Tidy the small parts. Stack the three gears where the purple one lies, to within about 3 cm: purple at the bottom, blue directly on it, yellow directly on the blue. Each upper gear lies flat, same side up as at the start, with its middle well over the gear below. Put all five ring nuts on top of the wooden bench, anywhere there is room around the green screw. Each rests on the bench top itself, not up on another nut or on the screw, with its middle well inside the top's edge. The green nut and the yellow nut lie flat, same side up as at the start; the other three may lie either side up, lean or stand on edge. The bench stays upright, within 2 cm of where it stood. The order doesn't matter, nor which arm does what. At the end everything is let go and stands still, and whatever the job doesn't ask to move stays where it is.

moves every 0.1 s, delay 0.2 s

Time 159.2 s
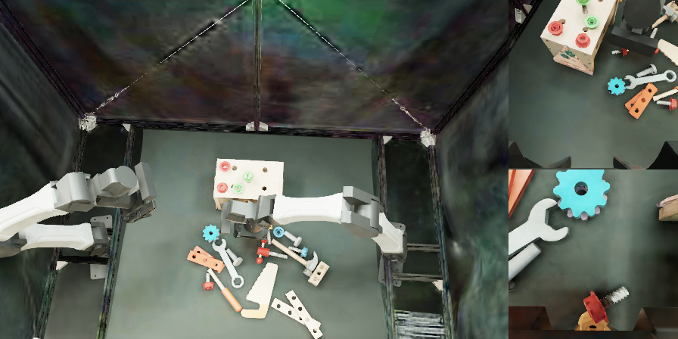C568 R504837330475597500505501600028 L427784336557580518532499405048

R495466501502500509490
R494452501502500513490
R494454501502500512490
R497465501502500509490
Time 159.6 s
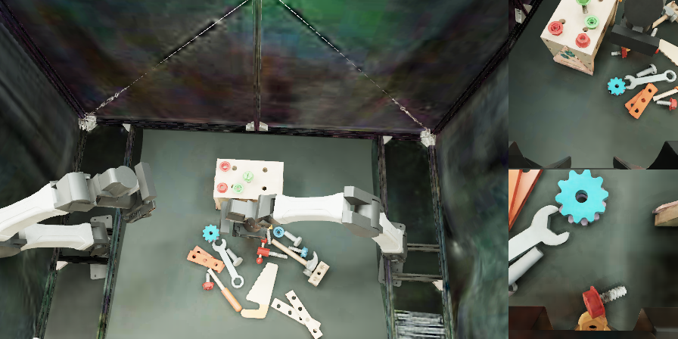C568 R503833330471596501504500600028 L427784336557580518532499405048

R500482500501500504490
R502490500
R502490500
R502490500
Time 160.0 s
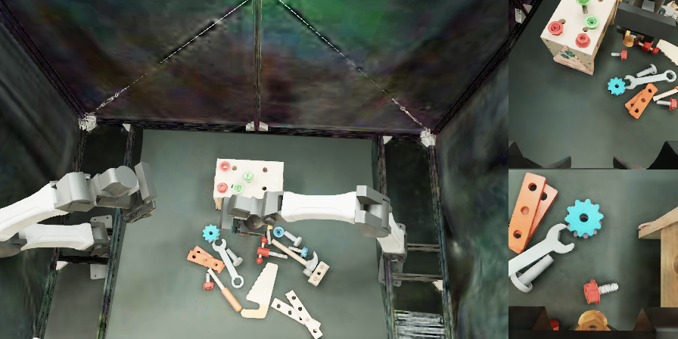C568 R501827330465594502504500600028 L427784336557580518532499405048

R501490500
R501491500
R500493500
R501497500
hold
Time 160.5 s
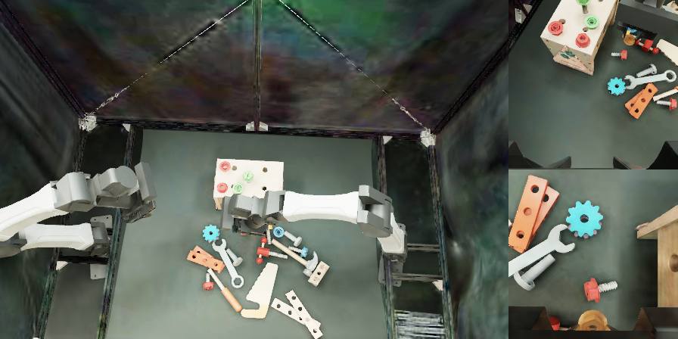C568 R501824330463593502504500600028 L427784336557580518532499405048

R501502500
R501502500
R501502500
R501502500
R501502500
R501502500
hold
R501502500
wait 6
R502490501
R504479503500501499490
R505462510500502500490
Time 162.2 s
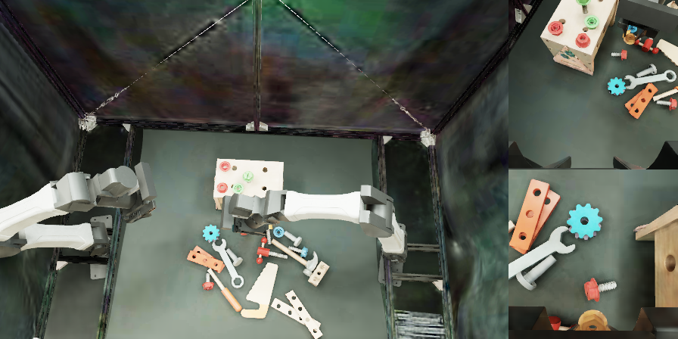C568 R503824330465594502504500600028 L427784336557580518532499405048

R500447517500504503490
R503439527500505503490
R507437533501506502490
R508448536501505502490
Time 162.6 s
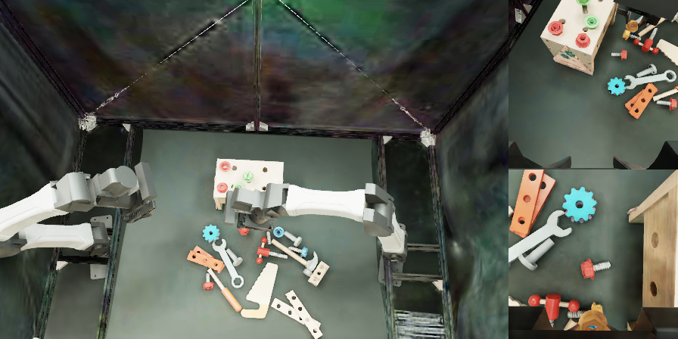C568 R509813334474596502508501600028 L427784336557580518532499405048

R506463536501504502490
R505480529
R502494526499501500490
R501504523
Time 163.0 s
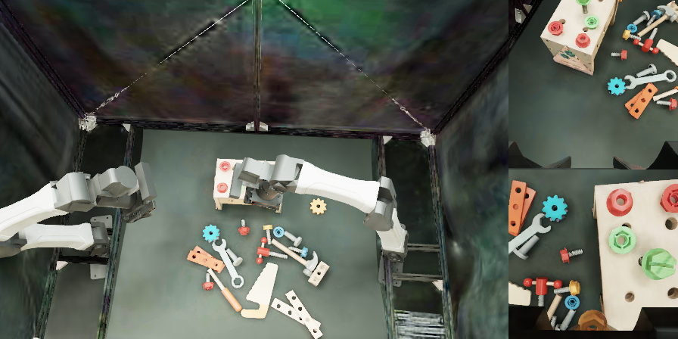C568 R514797346473596505515499599028 L427784336557580518532499405048

R500508522498499498490
R498509514498499498490
R494511510
R493513507
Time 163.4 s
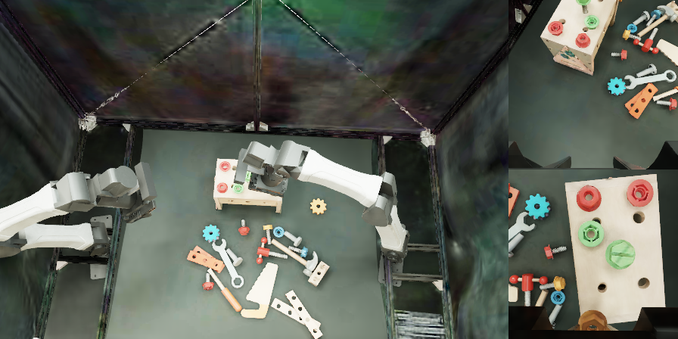C568 R517797353475597505517499599028 L427784336557580518532499405048

R493514507
R495515507
R497519503497499499490
R497520501497499498490
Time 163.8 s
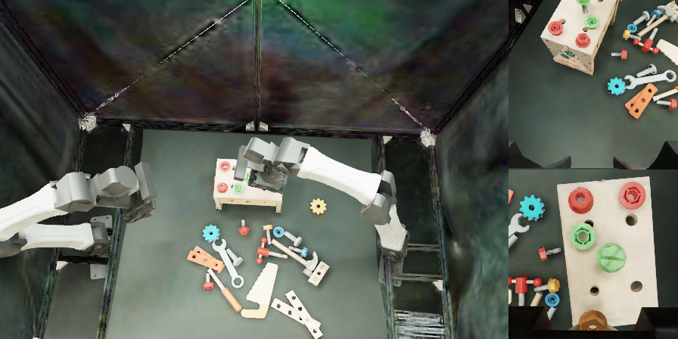C568 R516798355474596506516498599028 L427784336557580518532499405048

R497519499497499498490
R497517500
R497515500
R498511499
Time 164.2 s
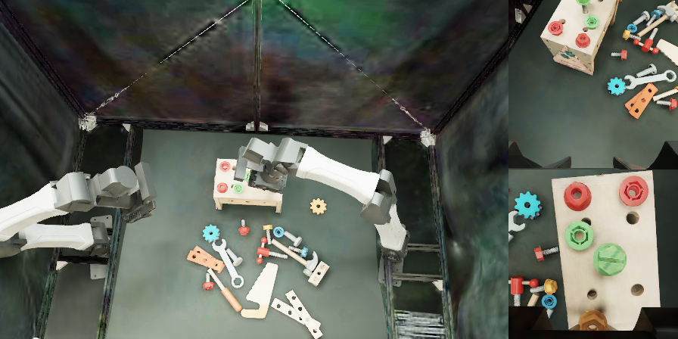C568 R516801355474597505516499599028 L427784336557580518532499405048

R497509500
R496508500
R497508500
R497508500
R498508500498500500518
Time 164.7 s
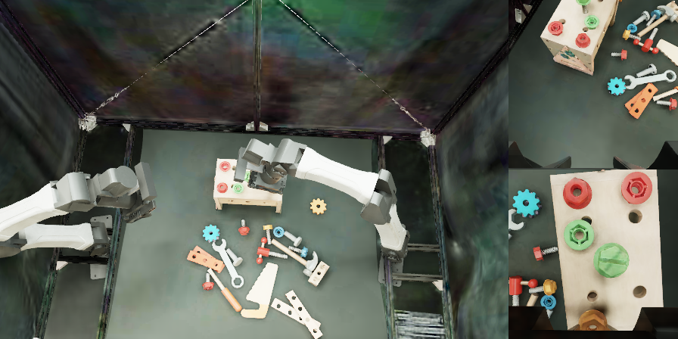C568 R516802355475597505515499599028 L427784336557580518532499405048

R499507500499500499518
R499506499499500499517
R499504499
R499503499
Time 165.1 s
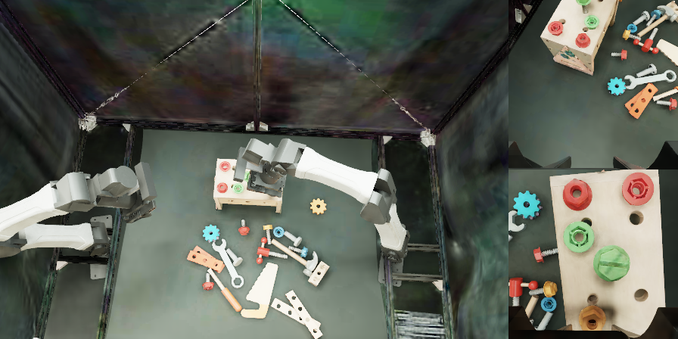C568 R515803355475597504515500599046 L427784336557580518532499405048

hold
hold
hold
hold
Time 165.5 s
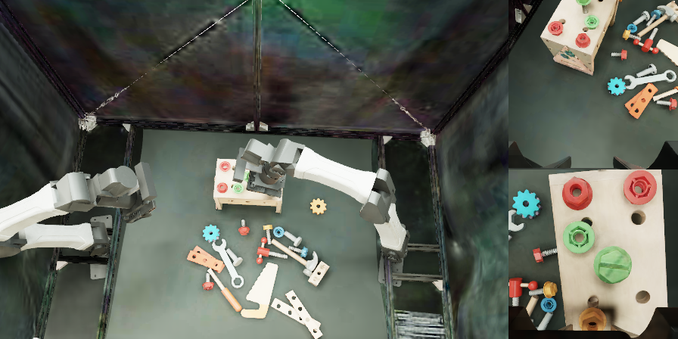C568 R515804355475597503515501599044 L427784336557580518532499405048

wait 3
R501492500501500502500
R502483500502500504500
R503473499503500507500
R505462498504500510500
R508457493504500511500
R510457487504499511500
R514469475502499510500
R516481464501498509500
R513486468500498507500
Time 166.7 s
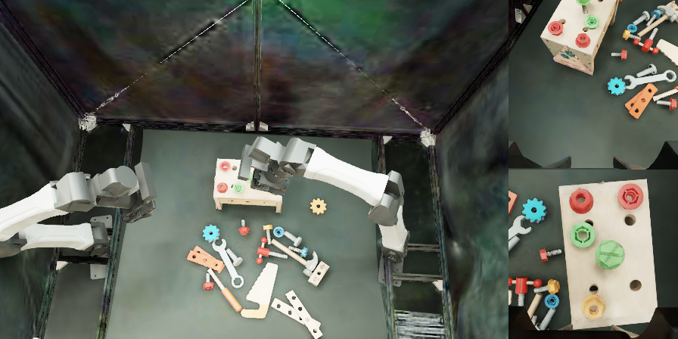C568 R518796354467594506515498599044 L427784336557580518532499405048

R512494468500499507511
R512501469501499509511
R517507464500499508505
R516512467500499508500
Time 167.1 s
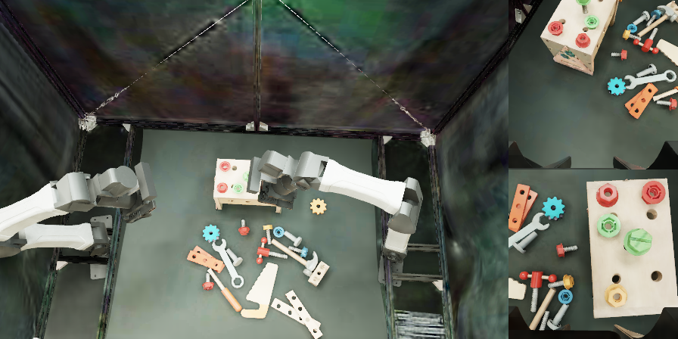C568 R521798343461592505511499599057 L427784336557580518532499405048

R514517473501499509500
R513522476501499508500
R511513483501500505500
R508513489501500506500
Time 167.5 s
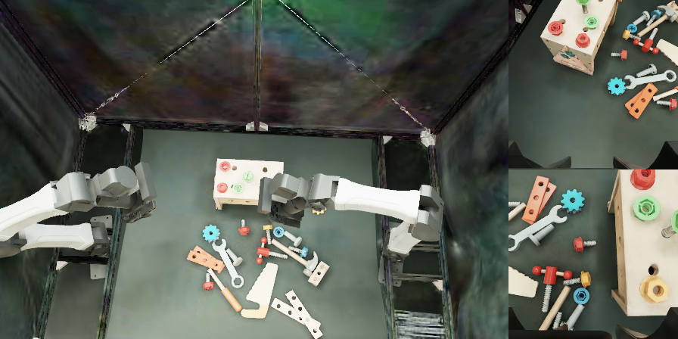C568 R525808334454589503507500600055 L427784336557580518532499405048

R503512494501501508500
R505514494501500506500
R504512493500500505500
R502504495500500505500
